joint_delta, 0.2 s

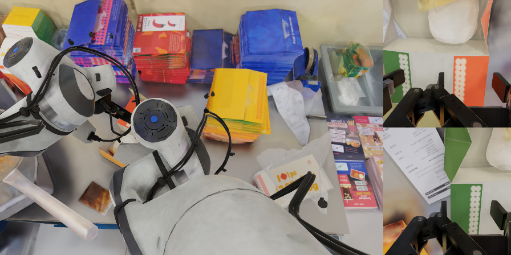R joints -84 -23 134 -135 24 166 56, 418 97 90, 30 9 -95, 40 89 21, 62. L joints -36 6 27 -145 -44 153 58, 475 213 90, 11 -30 -95, 49 84 -21, 66. Camera 152 3 753, 41 1 -91, 4 -100 1

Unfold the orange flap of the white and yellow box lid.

R501488501508501499503499 L504505499506498496503499
